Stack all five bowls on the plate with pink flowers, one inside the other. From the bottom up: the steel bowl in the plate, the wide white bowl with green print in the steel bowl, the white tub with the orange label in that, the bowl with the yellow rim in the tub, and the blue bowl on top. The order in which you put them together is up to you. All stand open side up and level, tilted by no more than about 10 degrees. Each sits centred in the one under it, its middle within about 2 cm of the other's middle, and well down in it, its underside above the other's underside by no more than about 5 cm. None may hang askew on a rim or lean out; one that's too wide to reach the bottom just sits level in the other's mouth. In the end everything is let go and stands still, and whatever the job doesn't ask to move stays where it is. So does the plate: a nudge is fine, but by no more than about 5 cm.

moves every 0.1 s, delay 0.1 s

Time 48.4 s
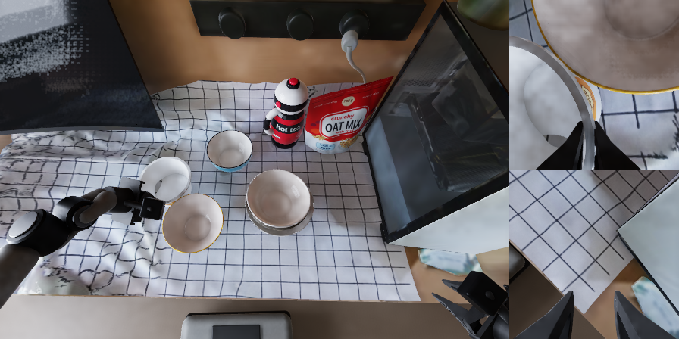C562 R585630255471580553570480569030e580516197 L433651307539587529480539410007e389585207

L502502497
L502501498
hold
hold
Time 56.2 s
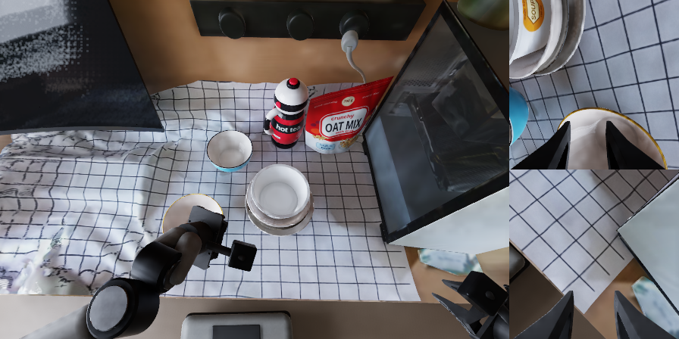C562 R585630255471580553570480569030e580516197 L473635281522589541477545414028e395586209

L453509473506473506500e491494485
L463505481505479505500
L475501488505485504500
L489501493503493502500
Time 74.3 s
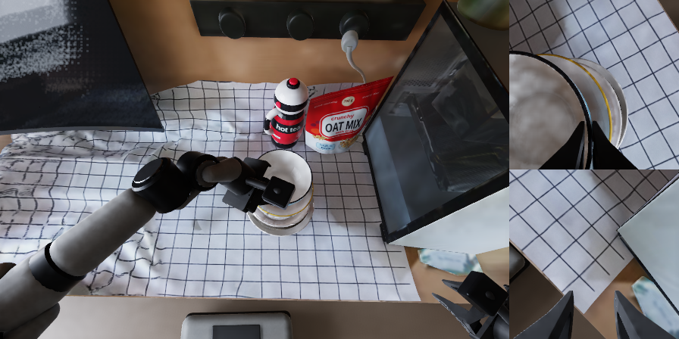C562 R585630255471580553570480569030e580516197 L507624296557582490455521413005e414579235

L502510496
L501510496
L501511496
L501511496
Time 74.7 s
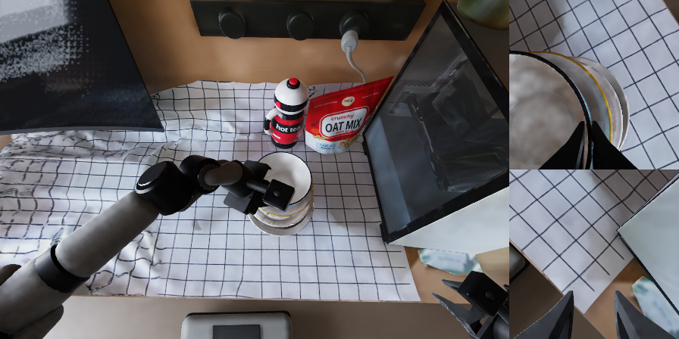C562 R585630255471580553570480569030e580516197 L507627296557581490455521414005e415580234

L501510496
L502507496
L502504496
L502503496
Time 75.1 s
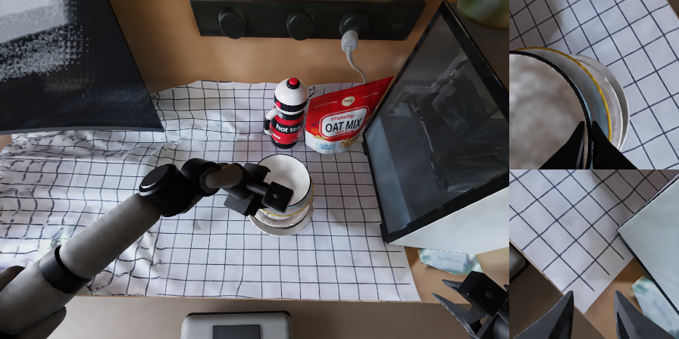C562 R585630255471580553570480569030e580516197 L507629296557582490455521413005e415581234

L501503496
L501503496
L501503496
L501502498
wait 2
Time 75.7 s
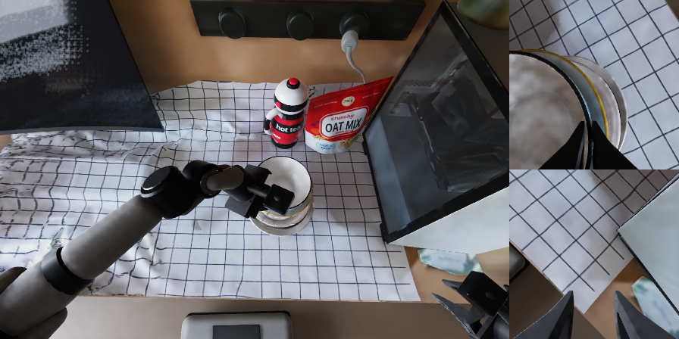C562 R585630255471580553570480569030e580516197 L507630295557582490454521414005e416581234

hold
hold
L500499500500500500514
L500499499500500500512
L500499499500500500509
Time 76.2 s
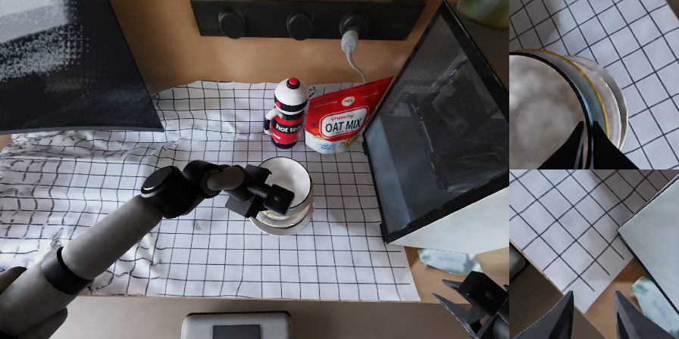C562 R585630255471580553570480569030e580516197 L507629295557581490454522414015e416581234

hold
L498501499
hold
L498489498
L498477496
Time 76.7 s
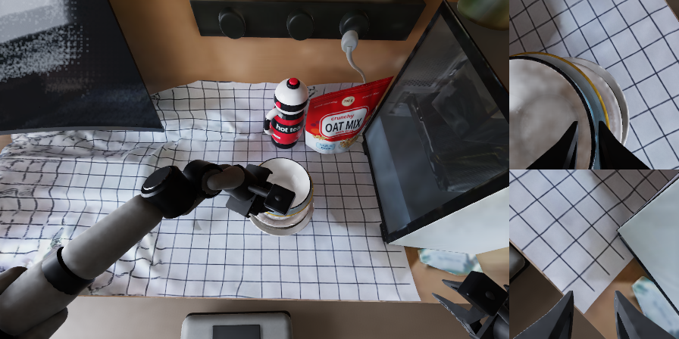C562 R585630255471580553570480569030e580516197 L508628295558581491454523414015e415580234

L488466497499501501505
L478463497499501501505
L463462502500499501512
L452461505500499501510
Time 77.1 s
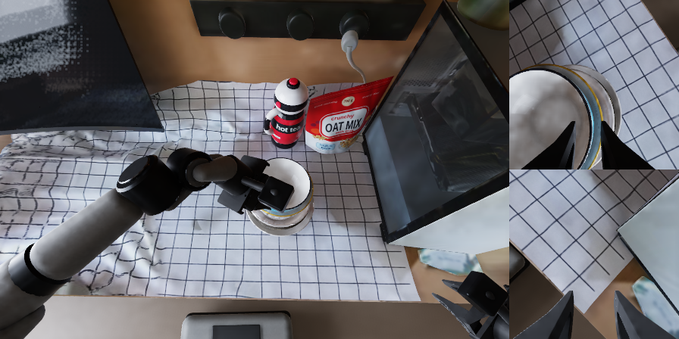C562 R585630255471580553570480569030e580516197 L500611293558581490453523415025e407575233

L457471505499499502510
L468480503499499502506
L484490500e488486499
L494496500e494490501
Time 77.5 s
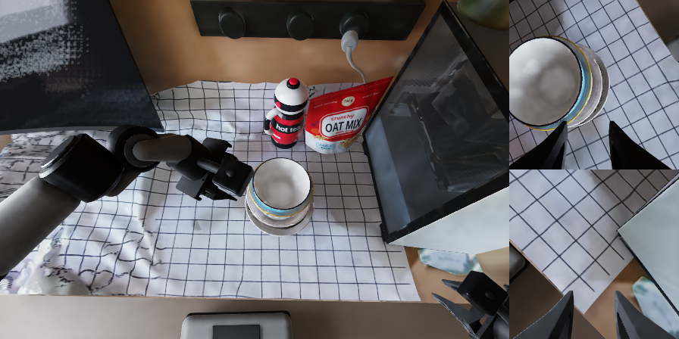C562 R585630255471580553570480569030e579516197 L490603294557581490453522414032e399571232

L497499501
hold
hold
hold
hold
